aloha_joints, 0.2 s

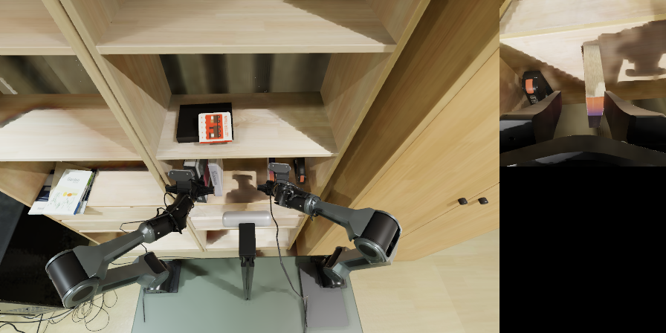R joints 49 84 -50 -40 46 80, 284 -129 124, 58 -5 -82, 11 99 3, 49. L joints -45 65 -31 80 36 -100, 294 181 183, 88 -6 -47, 7 100 1, 42. Camera -155 0 917, 56 -2 -83, -3 -100 1
[-0.792, 1.130, -0.539, 1.394, 0.633, -1.750, 0.49, 0.850, 1.467, -0.873, -0.692, 0.796, 1.400, 0.57]

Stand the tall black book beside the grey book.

[-0.786, 1.132, -0.540, 1.490, 0.717, -1.771, 0.34, 0.850, 1.467, -0.873, -0.692, 0.796, 1.400, 0.56]
